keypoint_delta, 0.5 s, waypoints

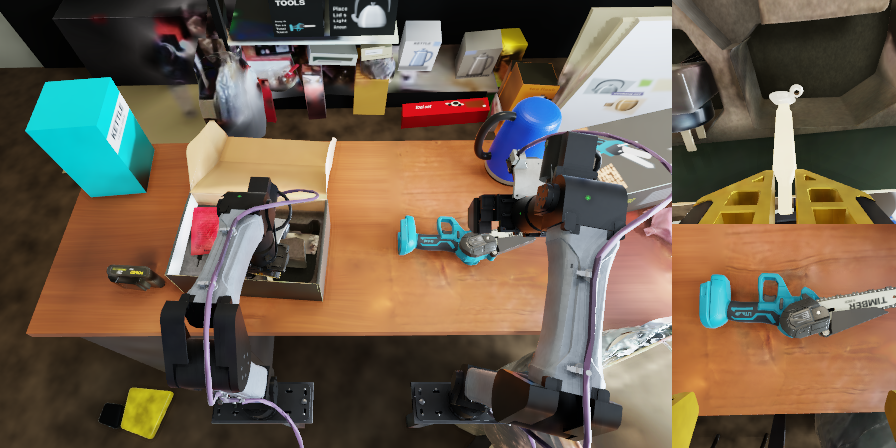R 292 618 358, 0 89 45, 100 2 -2, 93. L -165 795 334, -2 100 -4, 98 2 -18, 6. Camera 923, -2 87 49, 100 2 0

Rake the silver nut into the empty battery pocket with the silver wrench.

R500500500500500500500500500 L516500496498500500510500497
